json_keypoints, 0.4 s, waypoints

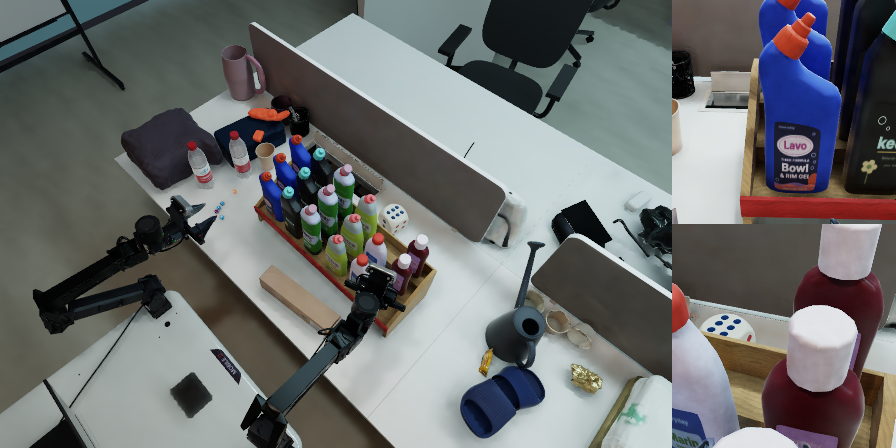R 492 -219 300, 91 30 -29, 32 -95 2, 33. L 271 297 287, 99 2 -17, 2 -100 0, 57. Camera 46 -476 1364, 37 37 -85, 71 -70 1
{"right": {"points": [382.7, -254.1, 334.6, 483.3, -193.2, 299.1, 500.2, -243.8, 300.0]}, "left": {"points": [152.7, 294.5, 307.2, 271.8, 258.4, 287.3, 270.2, 335.7, 287.3]}}

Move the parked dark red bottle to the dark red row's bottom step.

{"right": {"points": [386.8, -255.9, 316.6, 492.6, -210.9, 280.8, 498.8, -230.0, 280.9]}, "left": {"points": [152.6, 294.5, 306.8, 271.8, 258.0, 287.2, 270.1, 336.0, 287.2]}}
